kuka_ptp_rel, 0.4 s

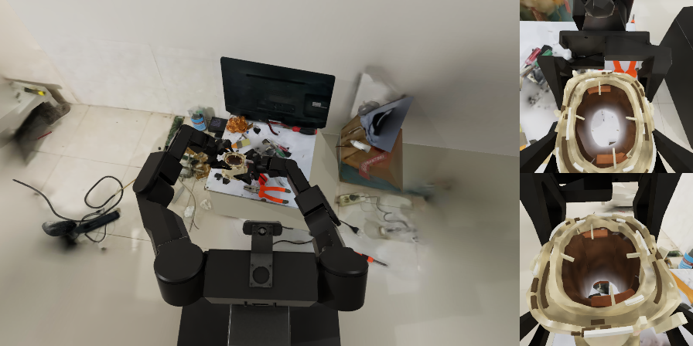R joints -43 2 35 -51 -21 55 14, 519 109 112, 16 93 -32, 99 -17 0, 99. L joints 65 -28 -59 46 28 -85 -8, 520 141 155, -10 -73 -67, -99 15 -1, 69. Camera -149 3 1249, 49 1 -87, 3 -100 1

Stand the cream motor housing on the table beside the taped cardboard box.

R: PTP_REL {A1 -0.40, A2 -0.52, A3 0.31, A4 1.02, A5 0.55, A6 0.02, A7 -1.20}
R: GRIP(96.8)
L: GRIP(28.1)
